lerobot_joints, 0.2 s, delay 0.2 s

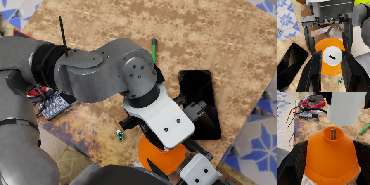R joints 1 -19 20 -32 -2 22 59, 169 28 125, 15 93 -32, 99 -16 2, 60. L joints -57 58 -32 -43 -27 60 -74, 175 29 191, -18 -58 -80, -95 31 -1, 22. Camera 83 22 754, 23 16 -96, 58 -81 0
{"right_j1.pos": 1.5, "right_j2.pos": -19.0, "right_j3.pos": 19.5, "right_j4.pos": -31.8, "right_j5.pos": -2.0, "right_j6.pos": 22.5, "right_j7.pos": 59.0, "right_grip.pos": 73, "left_j1.pos": -56.6, "left_j2.pos": 57.9, "left_j3.pos": -32.3, "left_j4.pos": -42.7, "left_j5.pos": -27.1, "left_j6.pos": 59.7, "left_j7.pos": -73.8, "left_grip.pos": 27}

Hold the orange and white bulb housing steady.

{"right_j1.pos": 1.9, "right_j2.pos": -19.1, "right_j3.pos": 19.6, "right_j4.pos": -31.2, "right_j5.pos": -2.5, "right_j6.pos": 23.8, "right_j7.pos": 58.6, "right_grip.pos": 73, "left_j1.pos": -57.1, "left_j2.pos": 57.4, "left_j3.pos": -33.2, "left_j4.pos": -42.8, "left_j5.pos": -26.9, "left_j6.pos": 59.7, "left_j7.pos": -73.7, "left_grip.pos": 0}
